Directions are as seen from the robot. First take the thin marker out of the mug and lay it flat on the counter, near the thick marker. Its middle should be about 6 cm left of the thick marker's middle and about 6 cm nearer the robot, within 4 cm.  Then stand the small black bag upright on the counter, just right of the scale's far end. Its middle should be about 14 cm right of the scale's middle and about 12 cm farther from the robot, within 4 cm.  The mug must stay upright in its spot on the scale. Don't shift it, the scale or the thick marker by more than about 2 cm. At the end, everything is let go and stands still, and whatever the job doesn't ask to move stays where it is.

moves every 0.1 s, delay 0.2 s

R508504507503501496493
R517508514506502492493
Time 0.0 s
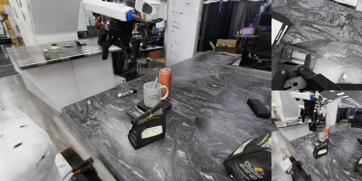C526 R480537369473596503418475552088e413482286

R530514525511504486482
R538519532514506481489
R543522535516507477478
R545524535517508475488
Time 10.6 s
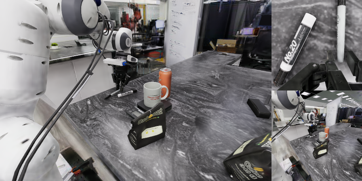C526 R472598447483595475418500557027e450495355

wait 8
R500485499
R500470499
R500457494501502499500
R499448489503503498500
R505447468504505497506
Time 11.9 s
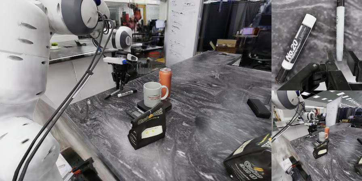C526 R472594447484595475418501557027e449493353

R510448449504507497506
R517454429505508497508
R520460416505508497500
R521465408506508497507
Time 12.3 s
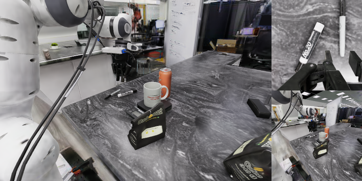C526 R478576437487597479421502561035e443486341

R520470406506508496500
R519474406507508496508
R518478408508508496500
R518482409508507495507
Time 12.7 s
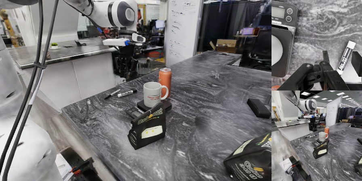C526 R488565411489598483426503567043e433479322

R519485411509507495500
R520490411509507494507
R521494411508507493500
R523499410507507493505
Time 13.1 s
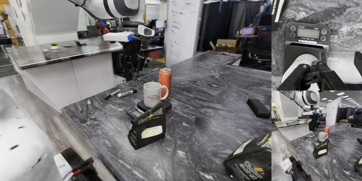C526 R495558386490599490431501572050e422478305

R524504410506506492500
R524509414506506492500
R523513418506506492500
R518515434505505493500
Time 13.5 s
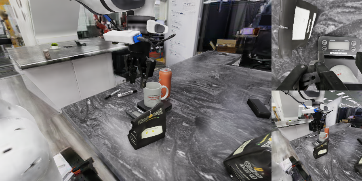C526 R502556363493600495436499577053e412481294

R514515448504503493500
R507512470502502494500
R504510485500500495500
R502508494499500496500
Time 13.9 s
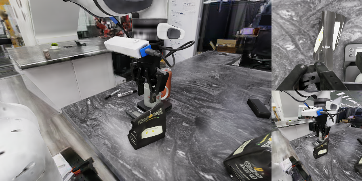C526 R507558345496600501440497580053e405484287

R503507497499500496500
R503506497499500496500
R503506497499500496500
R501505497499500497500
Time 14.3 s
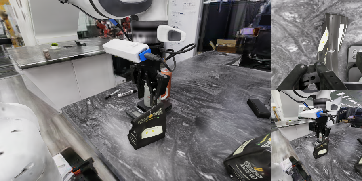C526 R507559344498600501440498580053e403485286

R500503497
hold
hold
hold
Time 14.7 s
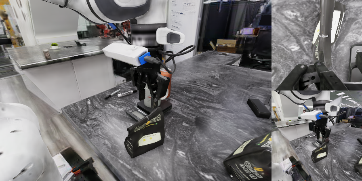C526 R508560344500600500440500580053e403485286

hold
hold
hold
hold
